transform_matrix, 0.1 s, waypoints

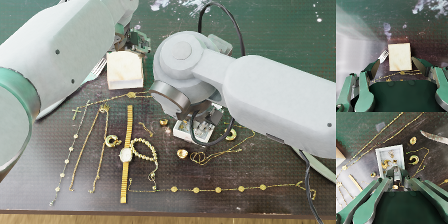R 609 -45 17, 20 -13 -97, -62 -79 -2, 16. L 763 100 51, 35 -1 -94, -1 -100 1, 85. Camera 106 69 885, 53 -6 -85, -11 -99 0
right matrix: 0.763 -0.615 0.197 0.609 -0.601 -0.788 -0.134 -0.045 0.237 -0.016 -0.971 0.017; gripper: 0.016
left matrix: 0.938 -0.012 0.346 0.763 -0.008 -1.000 -0.012 0.100 0.346 0.009 -0.938 0.051; gripper: 0.085

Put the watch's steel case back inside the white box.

right matrix: 0.764 -0.615 0.198 0.609 -0.600 -0.789 -0.133 -0.044 0.238 -0.017 -0.971 0.015; gripper: 0.022
left matrix: 0.941 -0.019 0.337 0.765 -0.016 -1.000 -0.011 0.087 0.337 0.005 -0.941 0.051; gripper: 0.086
